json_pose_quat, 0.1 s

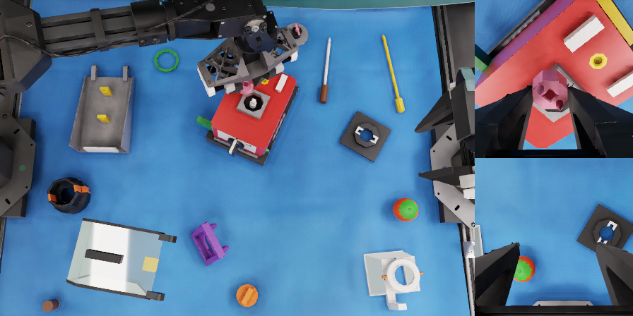R -10 -266 225, 0 49 -87, 100 0 0, 59. L 129 -17 128, -2 1 -100, 43 -90 -2, 25. Camera -153 3 790, 22 -1 -97, 1 -100 1
{"right": {"position": [-0.010, -0.266, 0.225], "rotation": [0.182, -0.683, -0.684, -0.179], "gripper": 0.059}, "left": {"position": [0.129, -0.017, 0.128], "rotation": [0.008, -0.976, -0.219, 0.009], "gripper": 0.025}}

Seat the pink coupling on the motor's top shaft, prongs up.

{"right": {"position": [-0.010, -0.266, 0.224], "rotation": [0.182, -0.684, -0.683, -0.179], "gripper": 0.060}, "left": {"position": [0.119, -0.026, 0.139], "rotation": [-0.002, -0.979, -0.202, 0.007], "gripper": 0.000}}
